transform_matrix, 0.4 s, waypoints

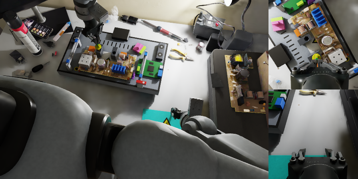R 266 -363 17, 51 2 -86, 3 -100 -1, 59. L 461 41 136, 0 0 -100, -84 55 0, 4. Camera -36 -206 865, 39 7 -92, 17 -99 0
right matrix: 0.857 0.032 0.514 0.266 0.024 -0.999 0.022 -0.363 0.514 -0.006 -0.858 0.017; gripper: 0.059
left matrix: -0.547 -0.837 0.003 0.461 -0.837 0.547 -0.002 0.041 0.000 -0.003 -1.000 0.136; gripper: 0.004

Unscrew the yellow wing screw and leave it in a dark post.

right matrix: 0.857 0.032 0.514 0.266 0.024 -0.999 0.023 -0.363 0.515 -0.007 -0.857 0.017; gripper: 0.060
left matrix: -0.548 -0.837 0.003 0.460 -0.837 0.548 -0.001 0.041 -0.001 -0.003 -1.000 0.126; gripper: 0.000
